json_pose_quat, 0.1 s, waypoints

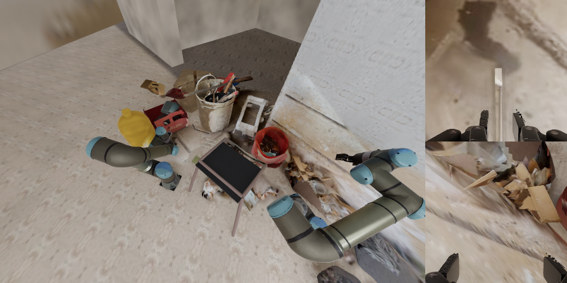R 367 -564 414, 47 1 -88, 1 100 1, 88. L 277 657 35, 17 3 -98, 20 -98 0, 28. Camera -297 17 1163, 56 22 -80, 36 -93 0
{"right": {"position": [0.367, -0.564, 0.414], "rotation": [0.242, 0.007, 0.970, 0.005], "gripper": 0.088}, "left": {"position": [0.277, 0.657, 0.035], "rotation": [0.006, -0.991, -0.099, -0.086], "gripper": 0.028}}

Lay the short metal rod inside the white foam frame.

{"left": {"position": [0.272, 0.660, 0.033], "rotation": [0.008, -0.990, -0.107, -0.087]}}
